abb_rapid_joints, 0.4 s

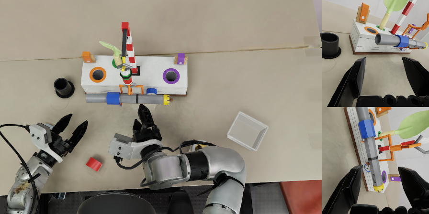R joints -63 -29 56 -39 71 92 -68, 295 3 137, 87 31 -38, 46 -25 85, 53. L joints 10 41 8 -19 -58 19 -22, 291 169 92, 85 -50 -16, -41 -82 41, 56. Camera 79 -54 924, 29 0 -96, 1 -100 0
T_ROB_R: MoveAbsJ [-63.2,-28.6,56.3,-39.5,71.2,91.9,-67.7], vmax, fine, tool0;
T_ROB_R: g_MoveTo 53.4;
T_ROB_L: MoveAbsJ [10.4,40.8,8.2,-19.0,-58.4,19.4,-22.4], vmax, fine, tool0;
T_ROB_L: g_MoveTo 56.1;

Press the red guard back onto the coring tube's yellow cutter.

T_ROB_R: MoveAbsJ [-69.0,-17.5,67.7,-19.1,71.9,91.6,-77.4], vmax, fine, tool0;
T_ROB_R: g_MoveTo 52.9;
T_ROB_L: MoveAbsJ [10.5,41.3,9.5,-19.0,-58.3,19.2,-21.6], vmax, fine, tool0;
T_ROB_L: g_MoveTo 57.3;
